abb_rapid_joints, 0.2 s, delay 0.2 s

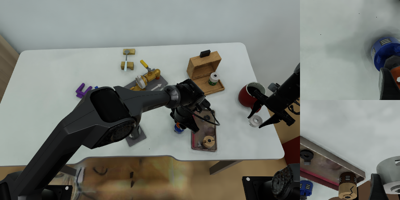R joints -26 118 -55 14 55 15, 234 -361 112, -25 35 -91, -81 -59 0, 40. L joints -57 146 -108 2 56 -3, 250 -101 66, -1 0 -100, -83 -56 1, 25. Camera -10 0 728, 48 2 -87, -3 -100 -3
T_ROB_R: MoveAbsJ [-25.6,117.7,-55.5,14.1,55.1,15.5], vmax, fine, tool0;
T_ROB_R: g_MoveTo 39.5;
T_ROB_L: MoveAbsJ [-56.6,146.0,-107.8,1.7,55.6,-2.6], vmax, fine, tool0;
T_ROB_L: g_MoveTo 25.0;

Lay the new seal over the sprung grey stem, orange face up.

T_ROB_R: g_MoveTo 0.0;
T_ROB_L: MoveAbsJ [-56.7,146.4,-107.1,2.1,53.5,-2.7], vmax, fine, tool0;
T_ROB_L: g_MoveTo 22.9;
